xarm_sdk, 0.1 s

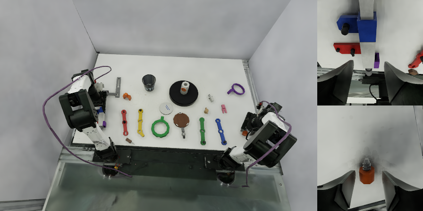R 182 -453 30, 24 -11 -97, -42 -91 1, 48. L 242 413 73, -7 -2 -100, 16 -99 1, 53. Camera -159 42 930, 47 3 -88, 6 -100 0
right.set_servo_cartesian([182.4, -453.1, 29.7, 179.6, -15.2, -24.7])
right.set_gripper_position(428)
left.set_servo_cartesian([241.7, 413.4, 73.1, 179.7, 4.1, 9.3])
left.set_gripper_position(473)

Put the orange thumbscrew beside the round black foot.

right.set_servo_cartesian([176.3, -447.0, 19.4, 179.8, -14.2, -24.9])
left.set_gripper_position(463)
